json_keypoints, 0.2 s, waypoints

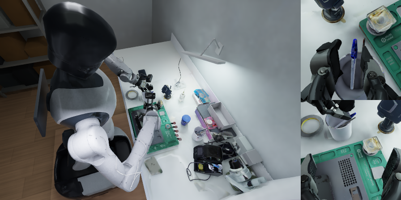R 365 81 183, 27 86 -42, 95 -30 0, 105. L 405 242 106, 70 -40 -59, -50 -87 0, 27. Camera 173 -505 1085, 17 55 -82, 96 -28 1
{"right": {"points": [332.0, -22.2, 234.3, 305.5, 100.3, 183.6, 424.2, 62.4, 183.2]}, "left": {"points": [320.3, 290.1, 176.1, 393.0, 221.6, 105.7, 416.3, 262.2, 105.7]}}

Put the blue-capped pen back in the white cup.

{"right": {"points": [332.1, -22.1, 234.3, 305.1, 100.5, 183.6, 424.5, 62.6, 183.2]}, "left": {"points": [320.2, 290.3, 176.0, 392.7, 221.1, 105.7, 416.6, 262.7, 105.7]}}
